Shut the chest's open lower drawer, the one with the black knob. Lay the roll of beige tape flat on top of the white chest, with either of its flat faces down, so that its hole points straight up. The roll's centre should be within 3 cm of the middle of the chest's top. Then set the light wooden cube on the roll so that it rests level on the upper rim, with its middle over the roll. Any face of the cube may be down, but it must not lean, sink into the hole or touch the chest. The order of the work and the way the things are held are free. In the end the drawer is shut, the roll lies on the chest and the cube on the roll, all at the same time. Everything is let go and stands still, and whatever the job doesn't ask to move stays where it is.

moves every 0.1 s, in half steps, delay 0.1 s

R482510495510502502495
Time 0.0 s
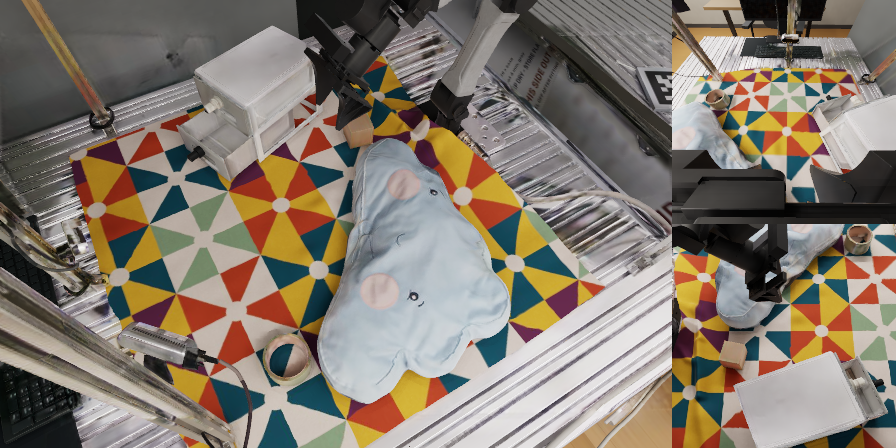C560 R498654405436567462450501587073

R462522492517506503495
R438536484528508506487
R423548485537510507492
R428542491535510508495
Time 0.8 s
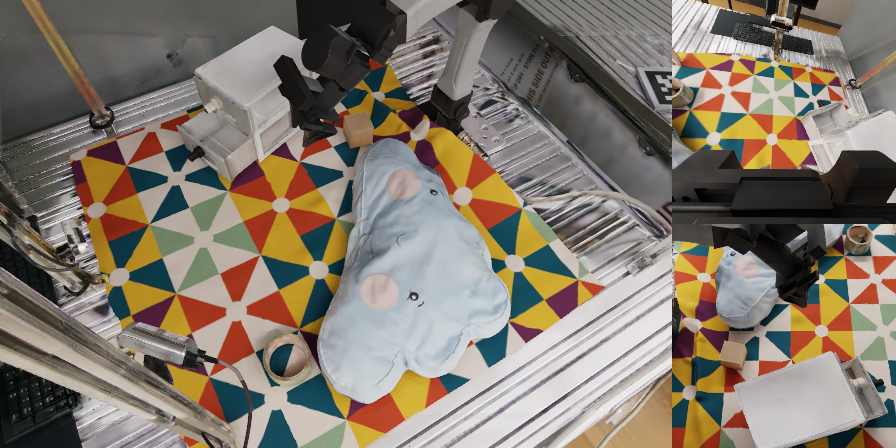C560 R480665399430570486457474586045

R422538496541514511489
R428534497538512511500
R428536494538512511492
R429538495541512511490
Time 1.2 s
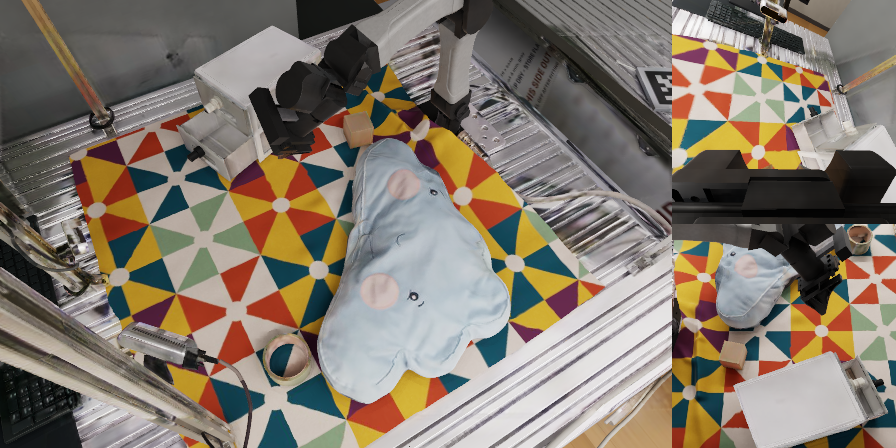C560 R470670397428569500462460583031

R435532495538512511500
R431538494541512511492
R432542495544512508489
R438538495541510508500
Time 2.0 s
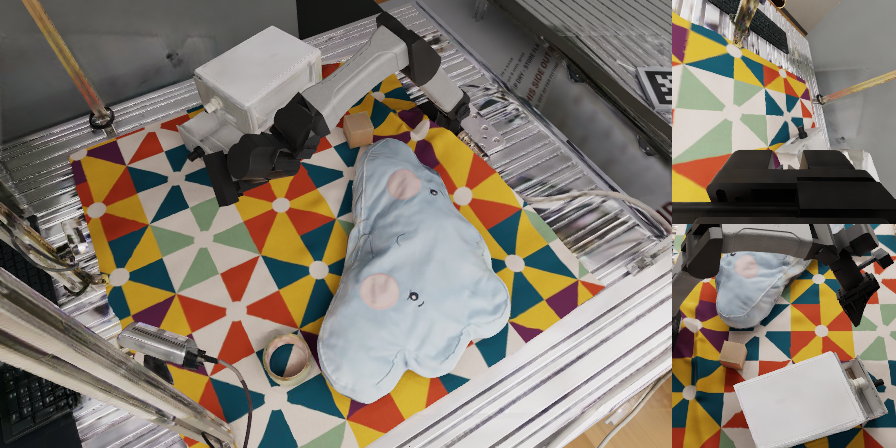C560 R446680391421555528476432569011

R449554516554514502489
R464546517547512500500
R468554536548512499500
R469556554551514496500
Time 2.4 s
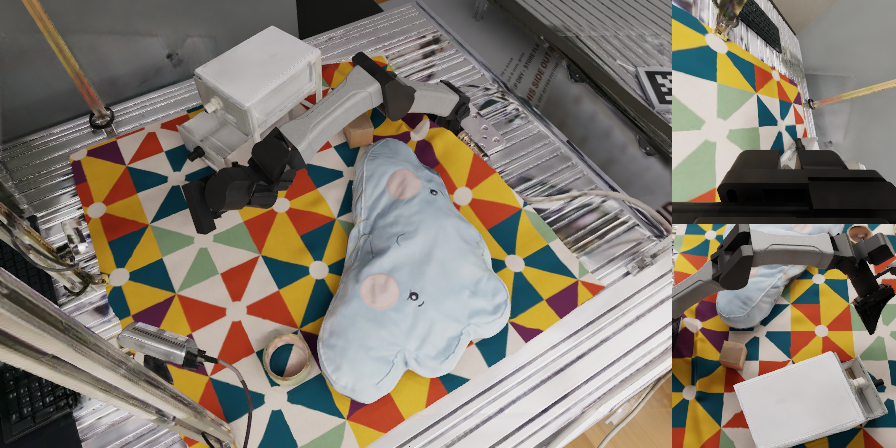C560 R437687391421546540482420557000

R467544550544512500500
R464548561545514504500
R467550578549516506500
R477540563540514504500
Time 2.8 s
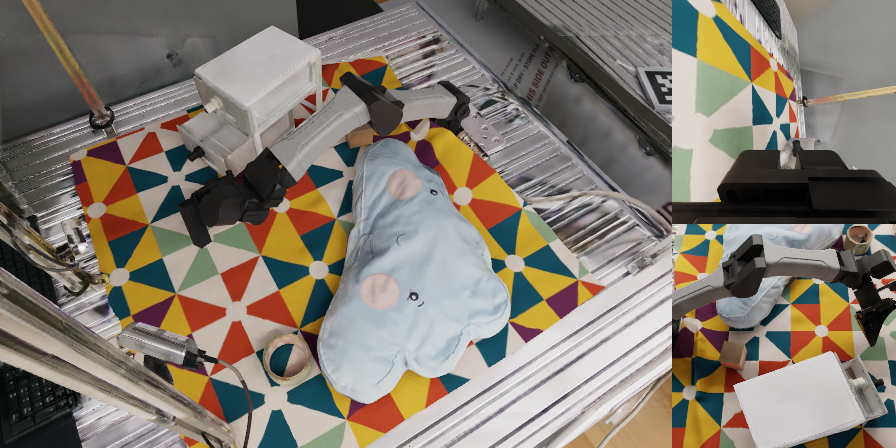C560 R431692398422534553487409539000

R502542564523516495500
R524536563508518485500
R548528568496520479500
R564520577489522474500
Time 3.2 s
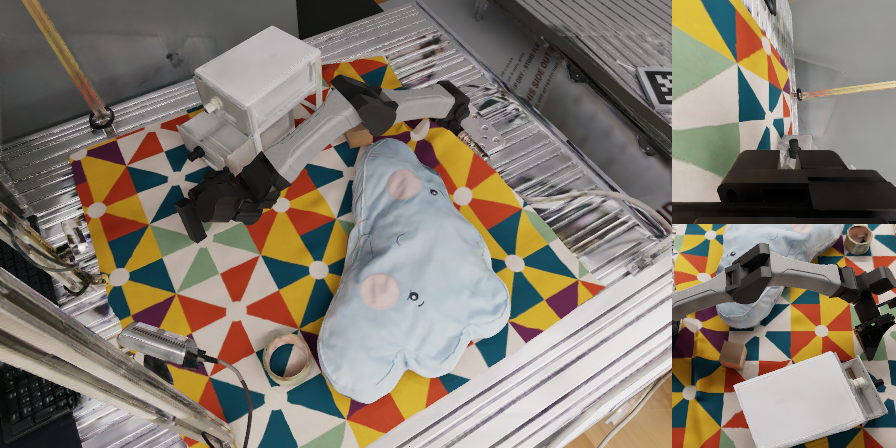C560 R432696405427534559487408536000

R571508578485522473500
R569496573481520474500
R562494565484520477500
R549496552491514481500
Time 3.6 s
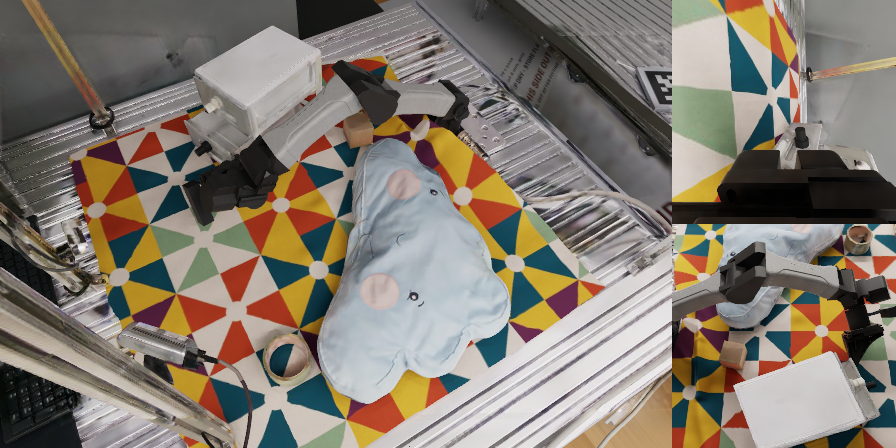C560 R440697414436546562482413546000

R545498548496510484500
R544502544500506486500
R540500539500504489500
R532500533500504492500
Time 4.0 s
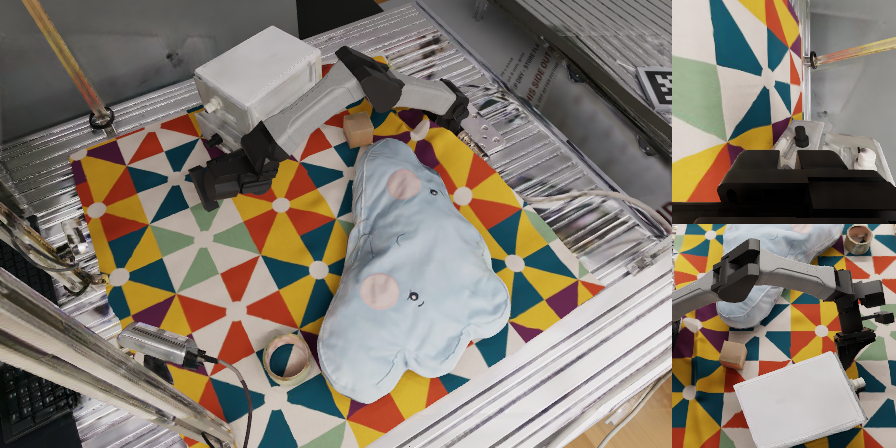C560 R445697420441550563479415548000

R525498526
R522498523
R522498523
R521498525
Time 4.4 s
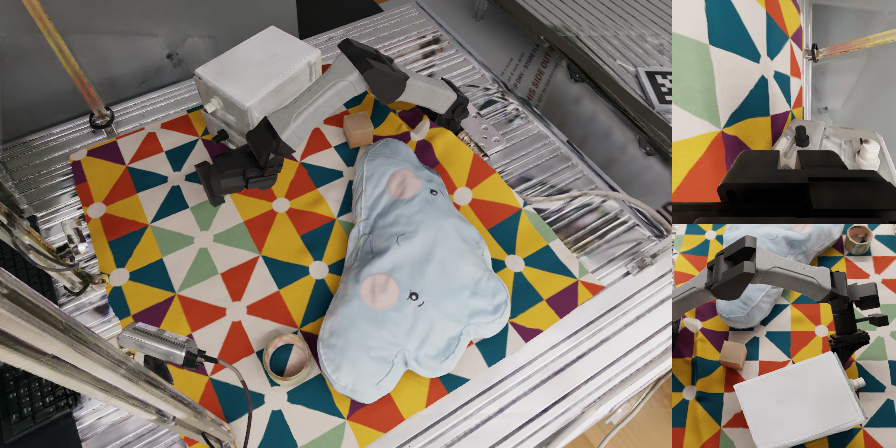C560 R447697422442550564479415548000

R518498522
R514498517
R511498514
R511498514
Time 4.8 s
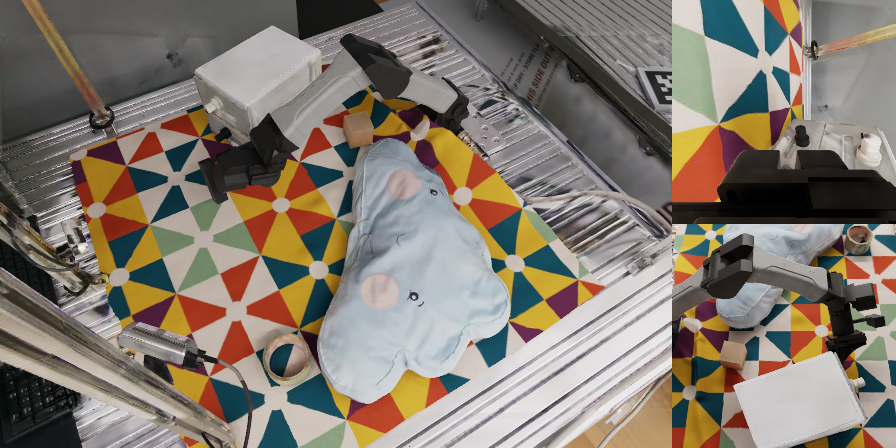C560 R448697423442551564479415548000

R511498514
R511498514
R510498513
R508498512
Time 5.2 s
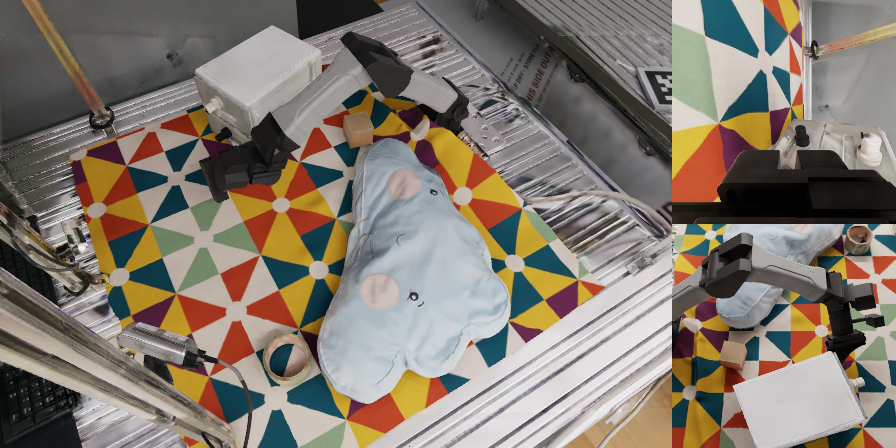C560 R449697423442552563479416550000

R507500510
R507500510
R507500510
R507500510
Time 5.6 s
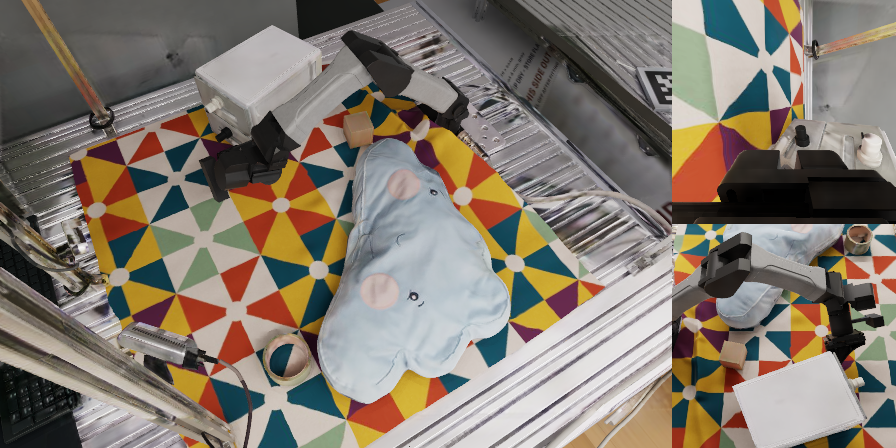C560 R449697423442552563478416550000

R504500507
R503500506
hold
hold
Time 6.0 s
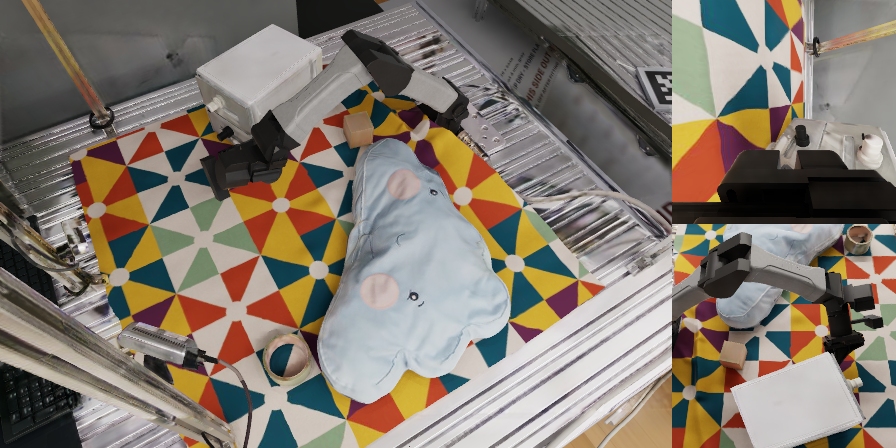C560 R450697424443552563478416549000

hold
R504494475
R507490449
R511486421493494501514
R514496399483488502507
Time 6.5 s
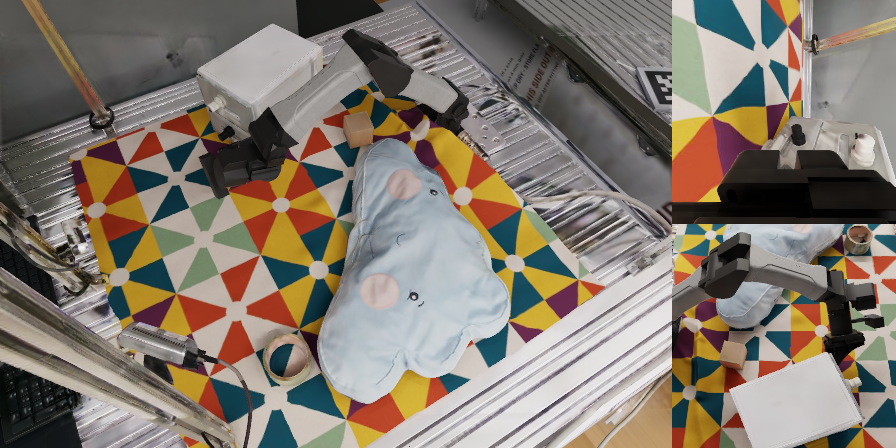C560 R450692421444552564479416550006

R521514392480482499505
R523520385472478496500
R518514382462476498508
R513508391459478500507
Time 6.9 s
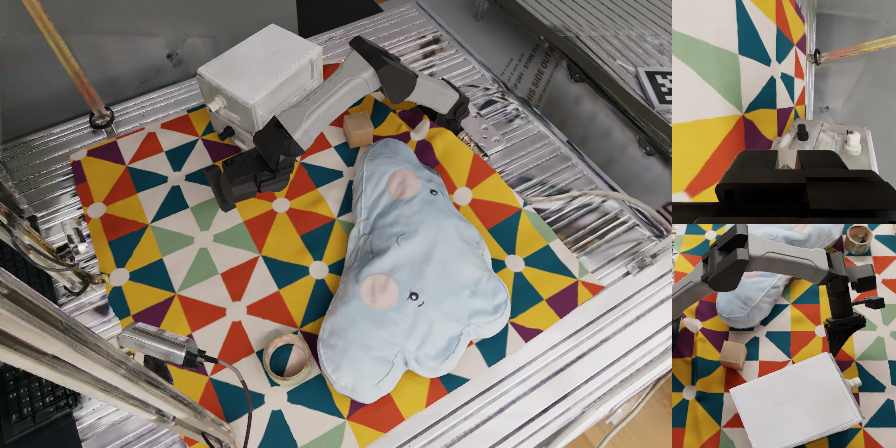C560 R455693411441557558473419552003

R513496383456476503508
R516490375452472504505
R513492377455474504500
R515498370452472504505
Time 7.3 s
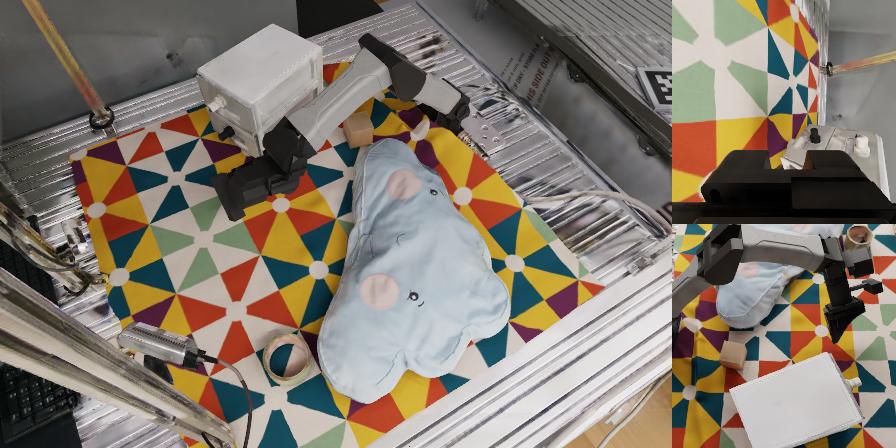C560 R458692401438565544466427560011

R514500366452472504505
R515500367453474503500
R517496360452474504500
R518494356452474504500
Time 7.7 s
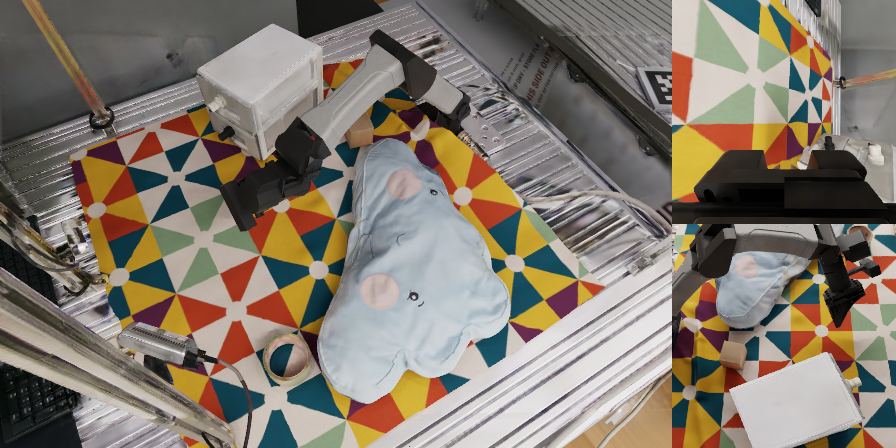C560 R462693387436572527459438566016

R517488352450472506500
R518484348446470504509
R520482346443468504509
R514480369449472504500
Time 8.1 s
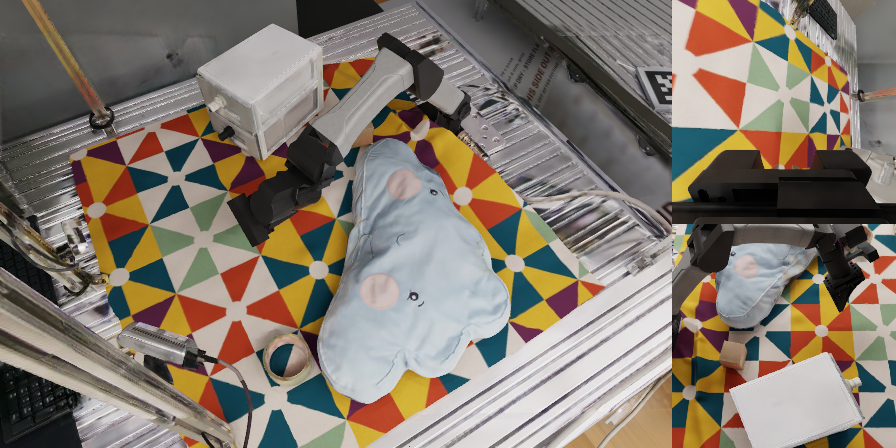C560 R465693375435575511452448571026

R516482369449472504500
R519484363446468504500
R519488377453472503500
R524484368450470503507
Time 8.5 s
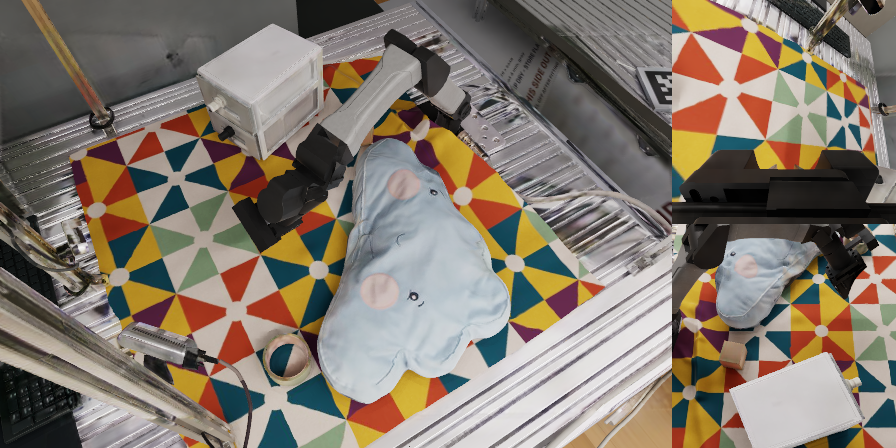C560 R467694364436576493445460573026

R522478358449468504507
R521476370452470504505
R525474363450470506504
R529474359449468504500
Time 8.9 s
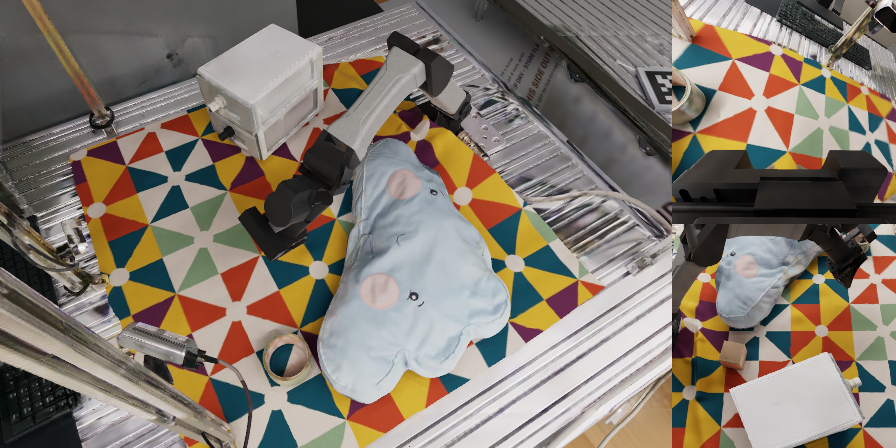C560 R469695352438574474437473573035

R528472366452470504500
R531470361449468504505
R531472364450468503505
R533478369453470503500
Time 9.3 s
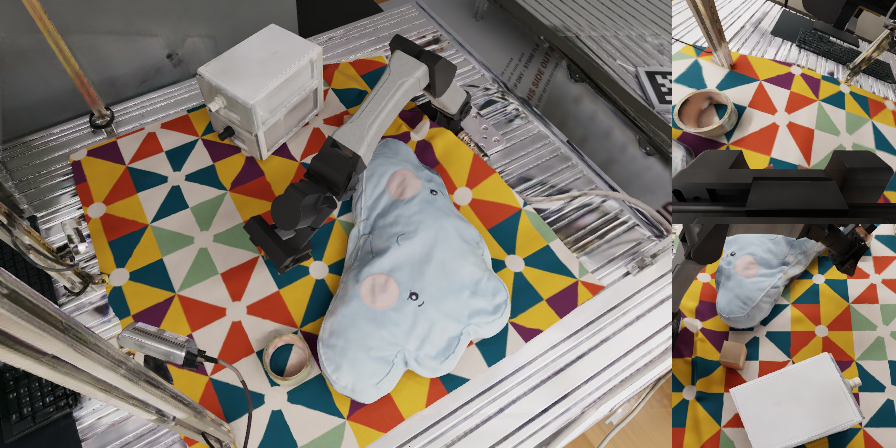C560 R472694341441569458431484570040

R529482390463476502500
R530492400469476502505
R528500407470478501505
R528504410473478501500
